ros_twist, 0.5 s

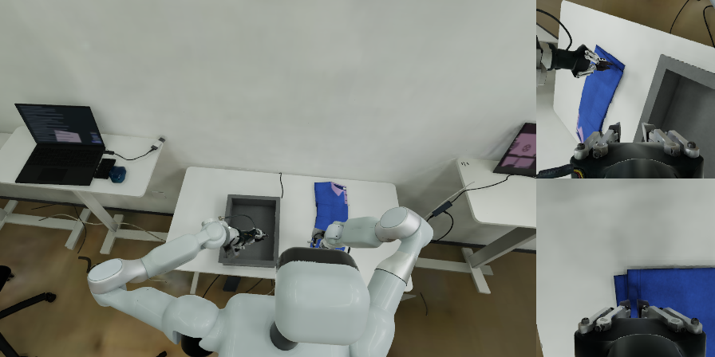R 442 -195 21, 10 11 -99, 97 -25 7, 11. L 422 71 200, 33 -63 -71, -25 67 -70, 31. Camera -105 45 1452, 56 2 -83, 8 -100 2

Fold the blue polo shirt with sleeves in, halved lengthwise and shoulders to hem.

right_twist: {linear: {x: -0.109, y: 0.023, z: 0.000}, angular: {x: 0.01, y: 0.03, z: 0.20}}
right_gripper: {position: 0.000}
left_twist: {linear: {x: 0.000, y: 0.000, z: 0.000}, angular: {x: 0.00, y: 0.00, z: 0.00}}
left_gripper: {position: 0.030}
